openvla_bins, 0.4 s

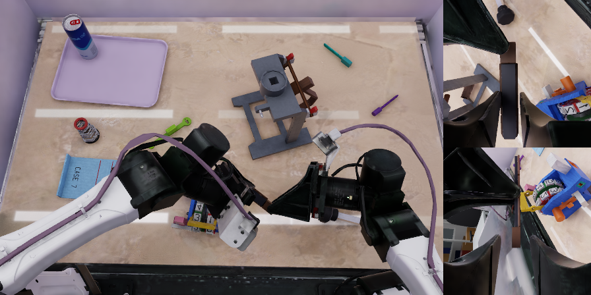R 105 107 724, -96 -10 26, 27 -8 96, 36. L 48 86 726, 75 34 57, -55 80 24, 22. Camera 907, -2 -37 -93

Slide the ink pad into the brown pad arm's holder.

128 128 128 128 128 128 0 128 128 128 128 128 128 1
